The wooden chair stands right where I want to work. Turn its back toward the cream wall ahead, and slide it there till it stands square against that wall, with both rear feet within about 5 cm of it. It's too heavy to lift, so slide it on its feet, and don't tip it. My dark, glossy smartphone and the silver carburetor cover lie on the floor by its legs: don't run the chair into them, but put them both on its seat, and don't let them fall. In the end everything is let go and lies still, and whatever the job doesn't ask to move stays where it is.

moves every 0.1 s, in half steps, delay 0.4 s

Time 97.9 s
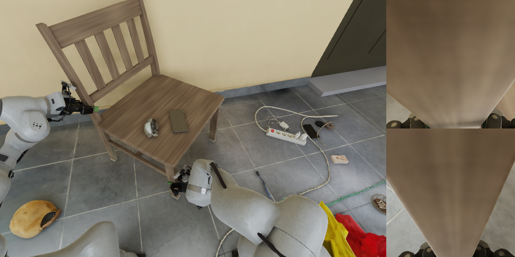C548 R473739369430553547556501583031e557623275 L378662431549556568583495445056e360653271

hold
hold
hold
hold
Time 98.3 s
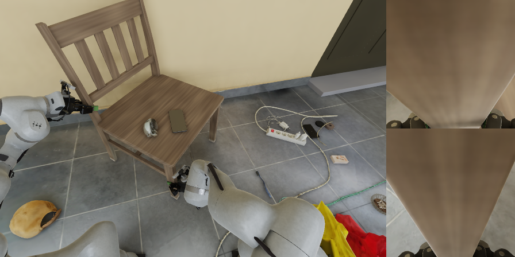C548 R472739369430553547556501583031e556624274 L377662431549555568583495445056e360653271

R496500495 L494498500
R492500494 L487496500
R487500490501502502490 L482496500
R481500487e477510470 L474494501501500502490
R476500484e469514461 L467492502
R470500481503504500490 L463490503
R500500500500500500490 L500500500500500500490
hold
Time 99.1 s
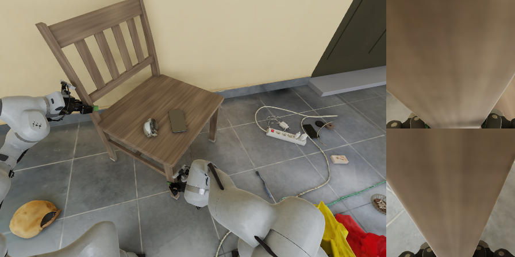C548 R472739369430553547556501583031e556624274 L377662431549555568583495445056e360653271

hold
hold
hold
Re496502495
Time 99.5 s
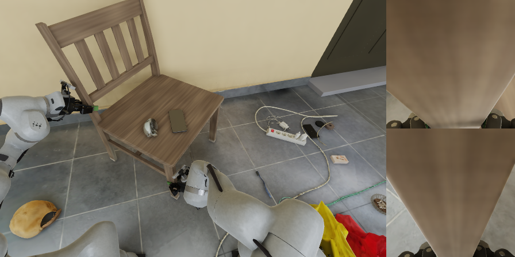C548 R472739369430553548557501582032e555624273 L377662431549555568583495445056e360653271

Re496502495
R500500500500500500540
R500500500500500500540
R500500500500500500540
R496500495500500500540
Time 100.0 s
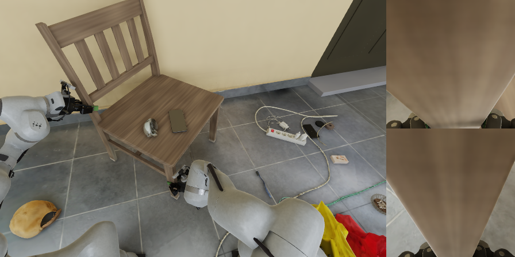C548 R472739369430553547557501582031e555624274 L377662431549555568583495445056e360653271

R487500485500496500537
R481500477500494500525
R481500477500494500513
R483500480
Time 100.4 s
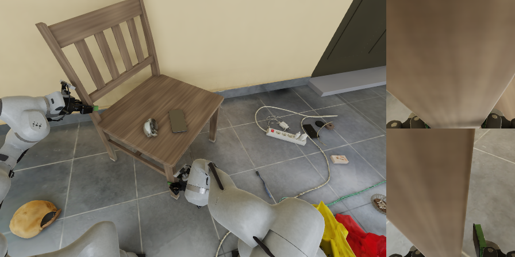C548 R475739372431553549558501581063e555624274 L377662431549555568583495445056e360653271

R490498488
R495496494
R500496500
hold
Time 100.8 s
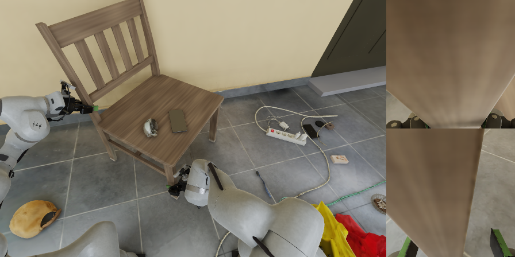C548 R473740370430554548557500582087e555624274 L377662431548555568583495445056e360653271

hold
hold
R515496493
R527492485
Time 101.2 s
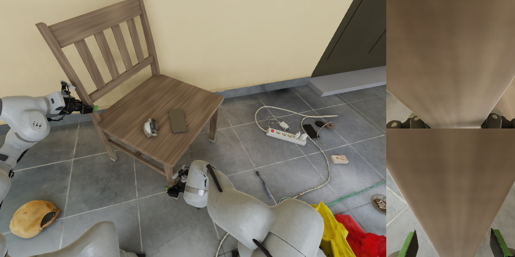C548 R472739369430554547556500583087e555624273 L377662431548555568583495445056e360653271

R551486470
R573480459500502497500
R577478455e530524369
R589482475505502493500e530524388
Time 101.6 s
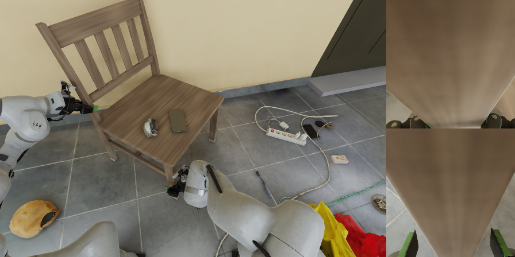C548 R473739369430554547556501583087e556624270 L377662431548555568583495445056e360653271

R595488495506502492500
R604496514505502490500
R578506515503502495500
R567512530
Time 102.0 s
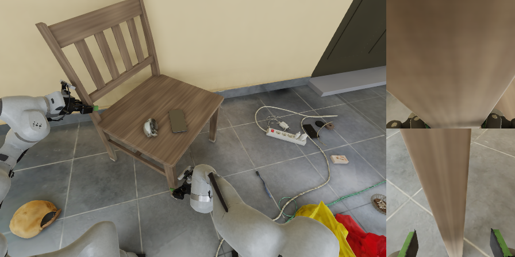C548 R482736364431555547557501582087e559626260 L377662431548555568583495445056e360653271

R559514544
R564514563499500496500
R555514558
R554518564
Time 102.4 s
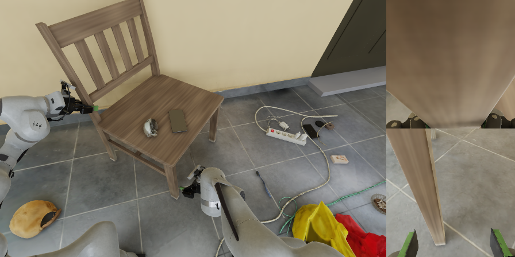C548 R494734367433556549558497581087e562628251 L377662431548555568583495445056e360653271

R551522567497500500500
R555520580
R544522570
R542522577
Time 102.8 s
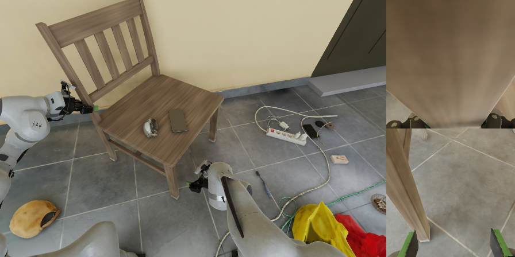C548 R502732374434556551558495581087e561627254 L377662431548555568583495445056e360653271

R543522582500498500500
R551518591
R543520579
R546520582500500503500
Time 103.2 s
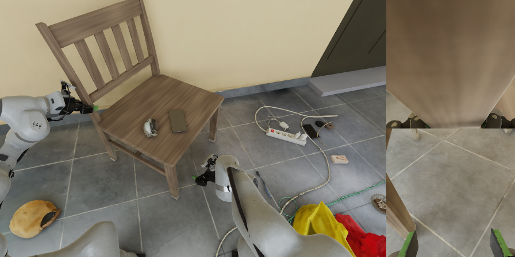C548 R509731383434556551559496580087e561625260 L377662431548555568583495445056e360653271

R548520585
R554518591
R546520579
R547520583503500503500
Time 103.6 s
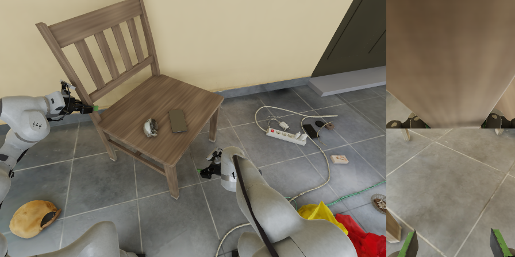C548 R516730393434555551560496580087e562623269 L377662431548555568583495445056e360653271

R550522586
R558520593503498503500
R550522581
R553522584
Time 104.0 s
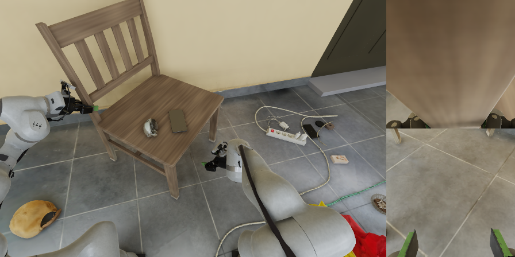C548 R522728402434555552560497580087e564622278 L377662431548555568583495445056e360653271

R555524587501498504500
R559522594
R553524581
R554524585500502506500
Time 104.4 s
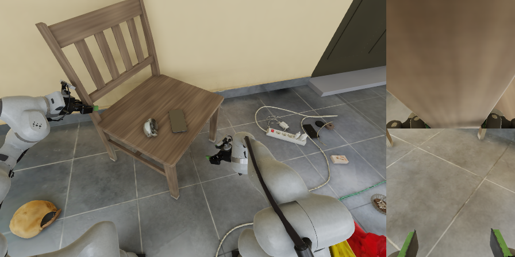C548 R528727412434553552560497580087e568622286 L377662431548555568583495445056e360653271

R557524588500502506500
R562522594500502506500
R553524581500502506500
R554528585498502507500
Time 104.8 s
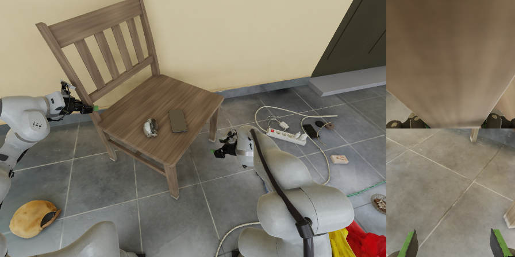C548 R535725422433552553560496580087e572622294 L377662431548555568583495445056e360653271

R557530588498500507500
R563528599498500507500
R555530587500502506500
R555534592501502507500
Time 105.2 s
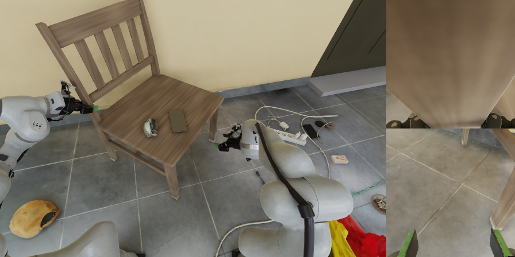C548 R541724432433551553561497580087e577624302 L377662431548555568583495445056e360653271

R553538594501502507500
R556538600500502506500
R548538585500502506500
R540542581500502506500
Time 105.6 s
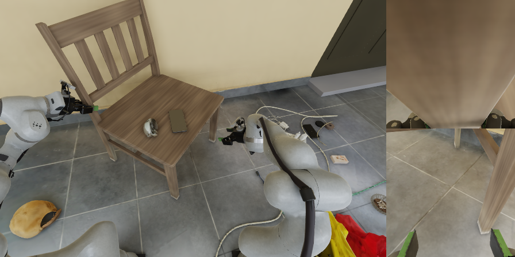C548 R547722442432550554561497579087e581626310 L377662431548555568583495445056e360653271

R534548574500500506500
R530548569
R529550565
R527550556
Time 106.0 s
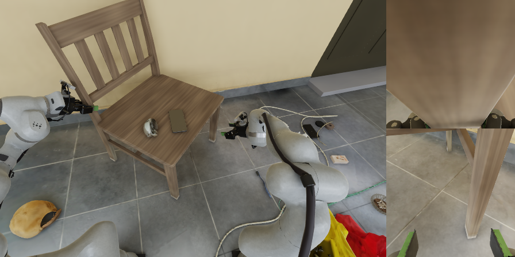C548 R551722452431549554561498579087e586630317 L377662431548555568583495445056e360653271

R520552548
R514554541
R511554538
R511556535498502501500
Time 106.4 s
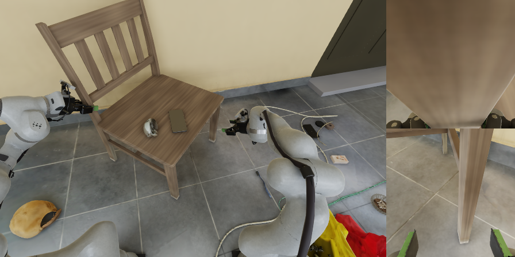C548 R553722459431548554561499580087e588633322 L377662431548555568583495445056e360653271

R514556535
R515558537
R520558533
R522556529
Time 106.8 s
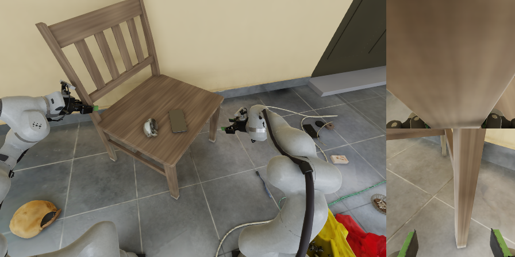C548 R551723462430547553560499580087e589635325 L377662431549555568583495445056e360653271

R524554525
R525552523
R525552520
R521550519
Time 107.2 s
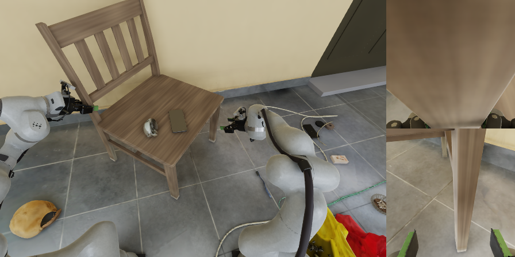C548 R550723464429546553559500580087e589636327 L377662431549555568583495445056e360653271

R513542512
R505528509
R500512503
hold
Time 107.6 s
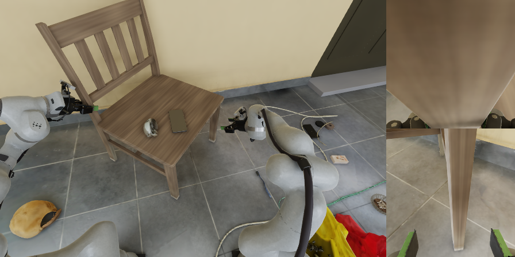C548 R553726465430547554561500579087e590638329 L377662431549555568583495445056e360653271

R497490497
R498490494
R499492493
R501494492
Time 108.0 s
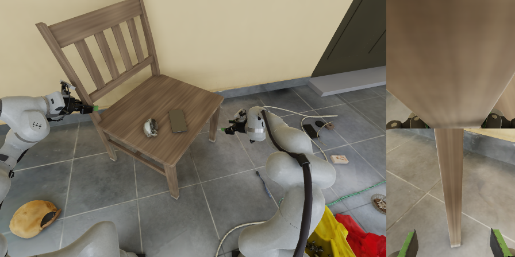C548 R554731467430547554561501579087e592640332 L377662431549555568583495445056e360653271

R501496492
R501496492
R501500492
R501502492
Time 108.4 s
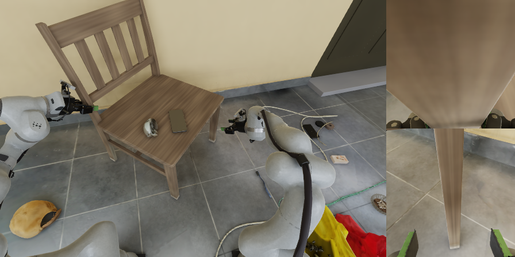C548 R553730468430547554561500579087e592640332 L377662431549555568583495445056e360653271

R501502492
R502502493
hold
hold
